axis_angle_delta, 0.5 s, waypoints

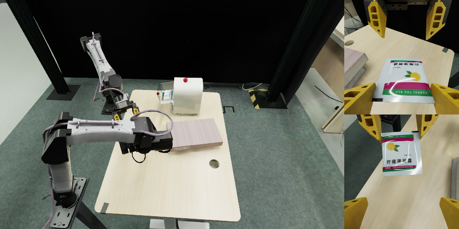R 263 -98 174, -34 62 -71, 89 45 -3, 93. L 204 7 170, 47 -77 -42, -85 -52 1, 68. Camera 444 -575 836, -5 69 -72, 100 6 0

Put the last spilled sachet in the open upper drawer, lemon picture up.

right position: 0.0 -5.3 4.7; rotation: -0.15 0.04 -0.99 24.0; gripper: 9.4
left position: 6.3 17.7 5.0; rotation: 0.04 0.02 1.00 35.9; gripper: 6.5
